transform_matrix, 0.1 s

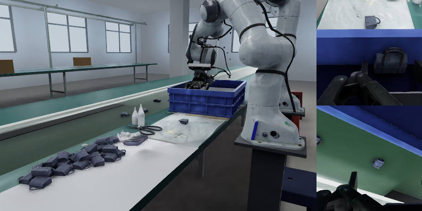R 567 -271 261, 30 26 -92, -55 83 5, 88. L 395 56 104, -8 82 -57, 100 9 0, 66. Camera -114 1270 335, 51 -83 -22, -85 -52 0
right matrix: -0.775 -0.555 0.302 0.567 -0.493 0.830 0.260 -0.271 -0.395 0.053 -0.917 0.261; gripper: 0.088
left matrix: -0.053 0.996 -0.078 0.395 0.565 0.094 0.820 0.056 0.823 -0.001 -0.567 0.104; gripper: 0.066

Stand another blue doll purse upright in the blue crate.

right matrix: -0.573 -0.798 0.186 0.631 -0.704 0.595 0.388 -0.242 -0.420 0.091 -0.903 0.220
left matrix: -0.075 0.992 -0.097 0.396 0.586 0.123 0.801 0.049 0.807 0.004 -0.591 0.118
